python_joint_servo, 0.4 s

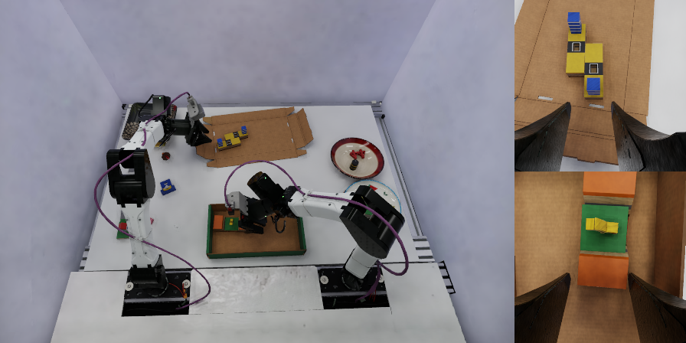R joints 51 97 51 -9 -28 -30, 186 27 40, -4 70 -72, 100 2 -4, 59. L joints -1 129 104 -31 60 53, 517 167 102, 27 -87 -41, -96 -29 -1, 42. Camera -158 4 953, 51 -2 -86, -3 -100 1
right.servo_j([0.892, 1.687, 0.892, -0.151, -0.496, -0.524])
right.gripper.move(0.059)
left.servo_j([-0.022, 2.257, 1.812, -0.537, 1.049, 0.921])
left.gripper.move(0.042)

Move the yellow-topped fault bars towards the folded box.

right.servo_j([0.810, 1.598, 1.091, -0.357, -0.523, -0.536])
left.servo_j([-0.042, 2.277, 1.788, -0.464, 1.040, 0.888])
